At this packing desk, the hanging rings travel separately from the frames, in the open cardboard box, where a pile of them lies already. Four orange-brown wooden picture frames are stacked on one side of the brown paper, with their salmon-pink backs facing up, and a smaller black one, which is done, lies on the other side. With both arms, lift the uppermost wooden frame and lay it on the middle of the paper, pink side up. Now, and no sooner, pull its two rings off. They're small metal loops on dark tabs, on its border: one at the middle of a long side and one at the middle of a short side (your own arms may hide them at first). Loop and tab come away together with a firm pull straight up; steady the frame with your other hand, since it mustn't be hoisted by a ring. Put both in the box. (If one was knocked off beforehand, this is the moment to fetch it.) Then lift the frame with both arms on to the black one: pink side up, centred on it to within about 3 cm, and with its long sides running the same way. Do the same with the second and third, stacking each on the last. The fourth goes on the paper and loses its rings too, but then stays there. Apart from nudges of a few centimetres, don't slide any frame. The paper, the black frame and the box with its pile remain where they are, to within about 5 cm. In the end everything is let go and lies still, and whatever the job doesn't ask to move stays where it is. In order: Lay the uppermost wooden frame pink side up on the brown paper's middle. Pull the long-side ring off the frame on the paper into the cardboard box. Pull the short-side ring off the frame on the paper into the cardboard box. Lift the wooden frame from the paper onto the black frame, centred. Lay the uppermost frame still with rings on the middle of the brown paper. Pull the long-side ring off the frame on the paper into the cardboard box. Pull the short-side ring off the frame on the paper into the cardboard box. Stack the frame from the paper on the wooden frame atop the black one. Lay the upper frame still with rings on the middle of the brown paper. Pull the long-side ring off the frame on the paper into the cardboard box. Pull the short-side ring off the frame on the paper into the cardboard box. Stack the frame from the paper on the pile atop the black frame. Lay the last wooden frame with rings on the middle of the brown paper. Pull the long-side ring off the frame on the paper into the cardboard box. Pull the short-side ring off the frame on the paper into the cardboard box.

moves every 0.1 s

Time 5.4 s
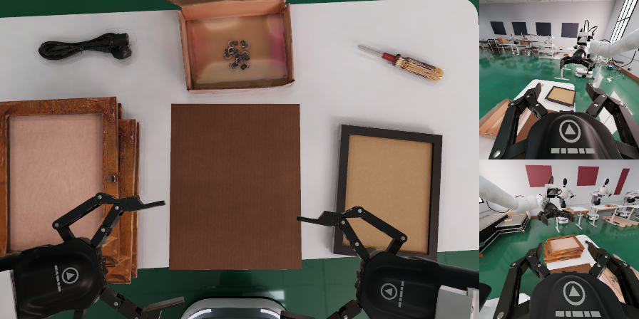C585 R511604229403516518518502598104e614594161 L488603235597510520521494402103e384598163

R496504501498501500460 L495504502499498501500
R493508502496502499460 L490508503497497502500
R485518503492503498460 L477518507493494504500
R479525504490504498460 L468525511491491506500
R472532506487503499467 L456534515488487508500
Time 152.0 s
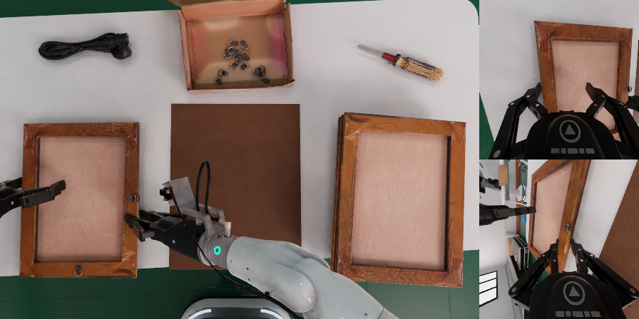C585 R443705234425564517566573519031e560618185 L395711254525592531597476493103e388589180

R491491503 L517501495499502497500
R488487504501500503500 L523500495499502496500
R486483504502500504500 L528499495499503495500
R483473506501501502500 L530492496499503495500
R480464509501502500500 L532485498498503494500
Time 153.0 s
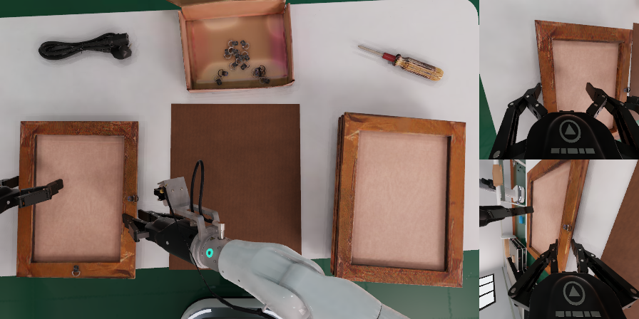C585 R443703234428567518569570517033e561614189 L396707255526591531597475493104e386587179

R481477507503500505500 L529500494498503495500
R481477507502500505500 L529500494498503495500
R480477506502500505500 L529500494498503495500
R481477507502500505500 L529499495498503495500
R485465509502500501504 L541489497498504495500
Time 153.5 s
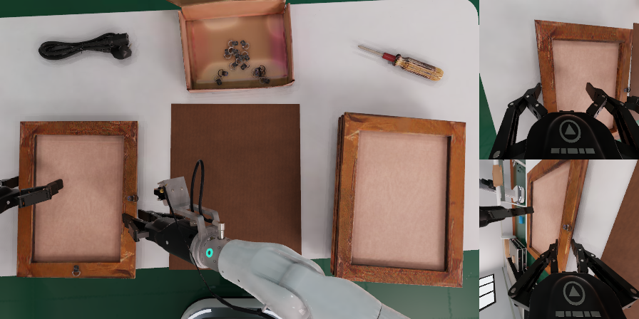C585 R443702234429568517571569515034e561613190 L397707255525592531597475494104e386586179

R490453510502501497500 L552479498498504494500
R505455518504500492508 L568481504499504495500
R516464521503501490500 L579490505499503495500
R524473522502501490511 L589494505499505495500
R522474521503501491508 L589496505499505496500
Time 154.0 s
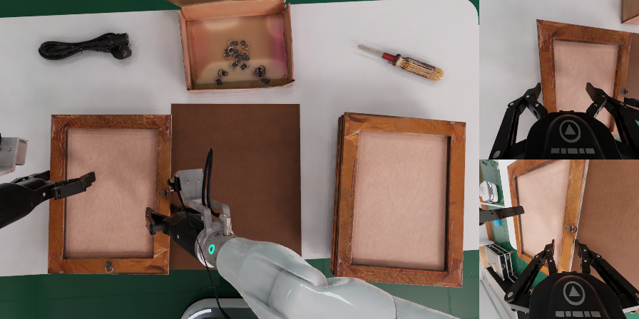C585 R462698238449584518586550508053e563603199 L418702259526592530597474496104e385583180

R520478519502501493516 L591495506500506496500
R519481518502500494511 L592494506500506495500
R518483518502501496519 L592493504500505495500
R519485517502501496512 L594493503500505495500
R519486514501500498517e512483507 L596492501501506494500
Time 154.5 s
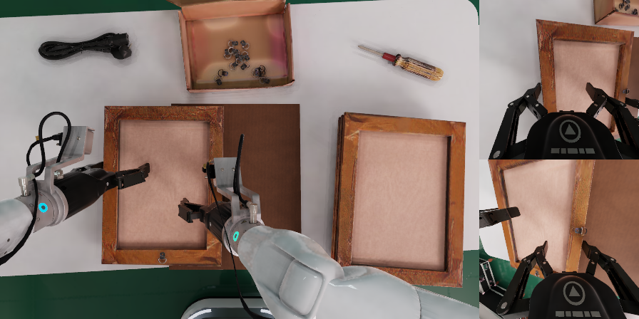C585 R485699243468593517595532504085e566595203 L446702263525592530597475495104e394585190

R519487514501500500509 L595492500500506494500
R523487515502500502509 L597491497500506494500
R526487515503499503500 L599490496500505494500e541516523
R524488512503499505500 L595493493500506494500e542518519
R520489513503500506500 L590498490500505493500
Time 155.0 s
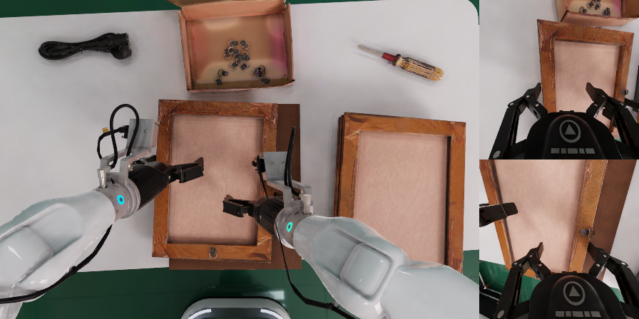C585 R510701245474595516597525504101e578592201 L474702266526592530597475493104e409590199

R505495512503500507500 L574506487499504494500
R491500510503500508500 L561510487499504494500
R478498509503500508506 L548507488499504494500
R472493510503500508500 L543502489499503493500
R469489512504499507500 L539498492500503493500
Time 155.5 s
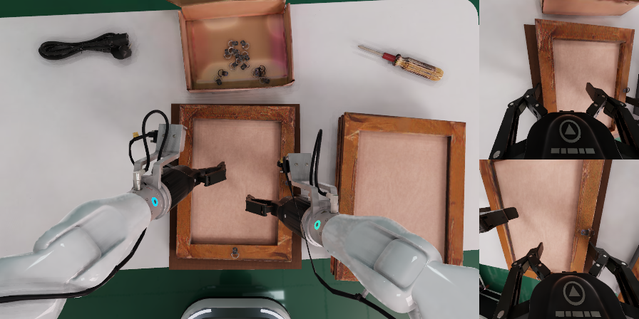C585 R519707244474595516597526502101e585593197 L483708264526592529597475492104e417594201

R468488512504499507500 L539496493500503493500
R480491508503498505500 L526497496500502496500
R491495505502498502500 L512499499500501499500
R501497503501500501500 L502500500500501500500
R510499502501500499500 L491501501500500501500
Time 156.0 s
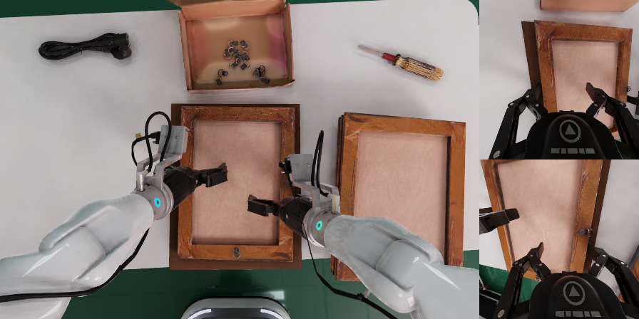C585 R520708244474595516597526502100e586593197 L483710263526592529597475492104e417595201

R509492502 L491486501500500500500
R508486502 L492472500
R509479506499500498490 L515469490496502491460
R511475510498501496460 L535474480491504483460
R514479520498501491460 L535487479490502483465
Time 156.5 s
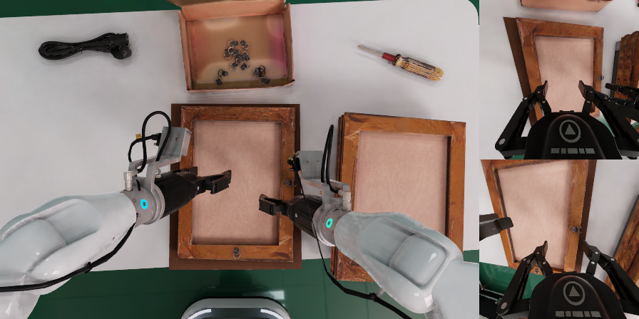C585 R525701245479597513598521501074e585588200 L491698258541589520591460489070e412591201

R514485525497501487460 L530496483491501486485
R511490523496501487476 L517510487494501492495
R505491521497500489487 L505517492497500498500
R503497516498500492500 L499515495
R501502512499500494500 L499509496
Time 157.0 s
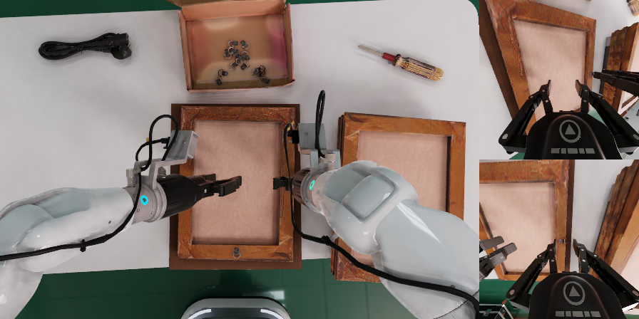C585 R532699254498600507600502498042e567582209 L497701254550586514587451491060e414595199

R499507506499500497500 L497508496
R498509503 L496507496499500501500
R498506501 L496506497
R500503499 L497505498
L497505498
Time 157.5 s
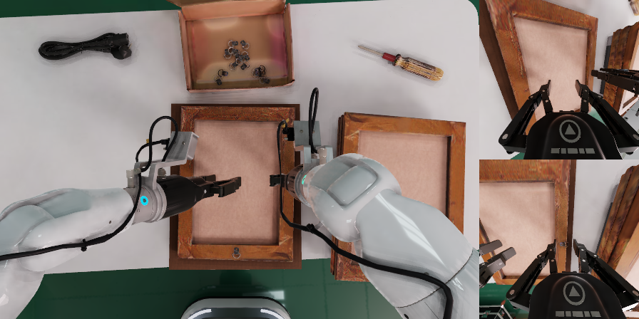C585 R531701254500600507600500498042e562582210 L497702254550586514587451491060e414595199

R501500502 L497505497
L497504497
L497504497
L497505497
L497505497
L497504497
R500500498 L497504497
